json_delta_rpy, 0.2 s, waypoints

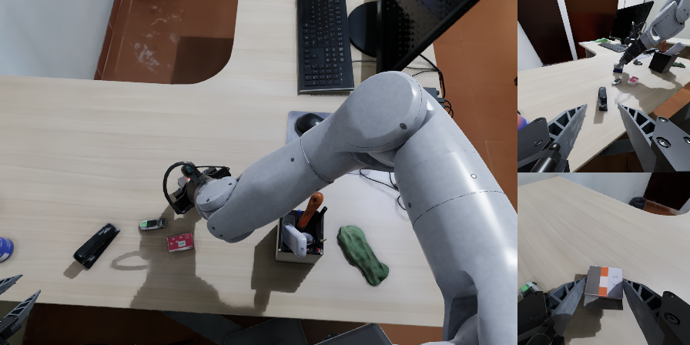R 456 57 45, 63 22 -75, 34 -94 0, 52. L 312 398 126, 54 -69 -48, -79 -61 0, 49. Camera 104 10 836, 38 -13 -92, -32 -95 0

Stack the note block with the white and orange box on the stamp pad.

{"right": {"position": {"x": 0.9, "y": 0.9, "z": -6.3}, "rotation": {"roll": 0.1, "pitch": 0.0, "yaw": 0.0}, "grip": 0.13}, "left": {"position": {"x": -0.1, "y": -0.1, "z": 0.0}, "rotation": {"roll": 0.0, "pitch": -0.1, "yaw": 0.0}}}
